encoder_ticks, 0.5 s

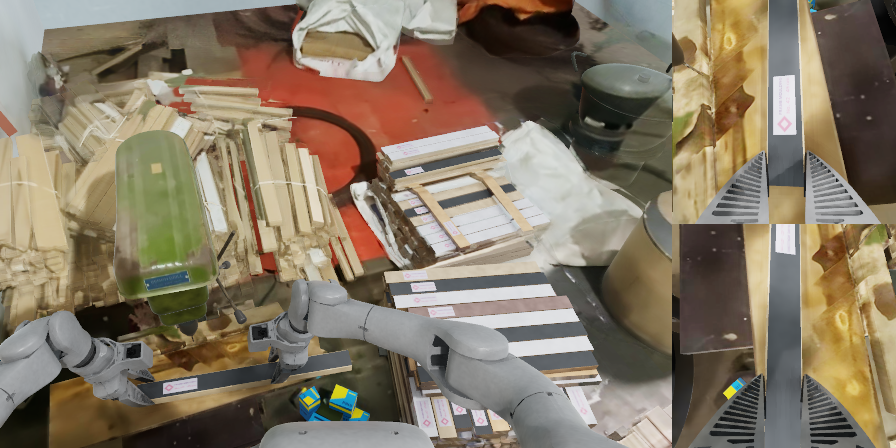R joints 7 -6 -86 -65 2 -40 49, 507 125 275, 9 28 -96, 97 19 14, 44. L joints 42 66 27 -85 4 8 -60, 454 407 274, 17 -24 -96, -98 -18 -13, 45. Camera -95 23 1355, 71 -3 -70, -1 -100 3
2122,1978,1073,1305,2067,1591,2610,44,2522,2804,2352,1086,2092,2137,1360,45

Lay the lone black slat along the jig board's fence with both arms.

2119,1985,1074,1319,2069,1592,2609,61,2512,2806,2371,1092,2090,2135,1371,0
